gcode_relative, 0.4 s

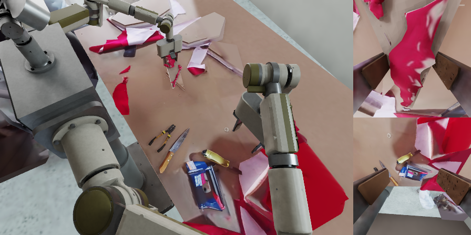R 423 -368 357, -2 0 -100, 0 -100 0, 84. L 557 338 35, 0 -1 -100, -99 11 0, 68. Camera 78 -486 983, 27 42 -86, 84 -54 0

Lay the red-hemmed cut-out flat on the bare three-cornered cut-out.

T2 G91 G1 X0.7 Y-0.8 Z-2.2 A0.2 B0.3 C-0.1 S84.0
